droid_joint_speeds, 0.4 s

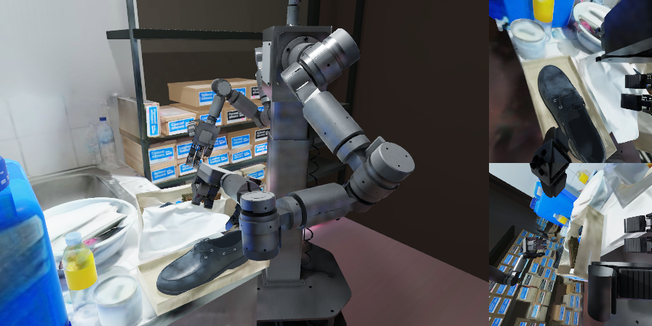R joints -99 117 -128 125 148 105 100, 358 -94 187, 18 98 0, 14 -3 99, 101, tips -60 -38 150, -91 -153 147, -68 -174 144, -6 -90 64. L joints -53 -46 -136 95 -135 -98 -65, 261 443 174, 14 11 -98, 67 -75 1, 99, tips -59 60 142, -80 168 130, -60 197 128, -11 105 32. Torso joints 123. Base. Camera 220 1185 581, -5 -94 -34, -100 5 0

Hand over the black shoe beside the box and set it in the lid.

[0.00, 0.00, 0.00, 0.00, 0.00, 0.00, 0.00, 0.16, 0.000, 0.000, 0.000, 0.000, 0.000, 0.000, 0.000, 0.000, 0.000, 0.000, 0.000, 0.000, 0.04, -0.04, -0.12, 0.10, -0.01, -0.03, -0.11, 0.21, 0.000, 0.000, 0.000, 0.000, 0.000, 0.000, 0.000, 0.000, 0.000, 0.000, 0.000, 0.000, 0.000, 0.000, 0.000, 0.000]
